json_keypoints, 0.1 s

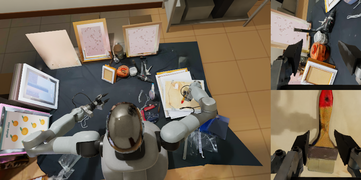R 388 -567 95, 1 -2 -100, 49 87 -1, 38. L 390 191 332, 57 -73 -37, -57 -3 -82, 55. Camera -5 -39 1605, 32 -1 -95, -8 -100 -2
{"right": {"points": [387.5, -565.2, 215.2, 374.0, -592.7, 95.7, 402.4, -542.0, 94.9]}, "left": {"points": [321.2, 278.9, 376.2, 368.0, 189.7, 301.0, 411.1, 192.1, 362.6]}}

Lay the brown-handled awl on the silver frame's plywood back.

{"right": {"points": [377.2, -522.1, 218.1, 366.0, -545.6, 98.0, 389.7, -498.3, 98.2]}, "left": {"points": [321.1, 278.9, 376.2, 367.9, 189.7, 300.8, 411.1, 192.1, 362.6]}}
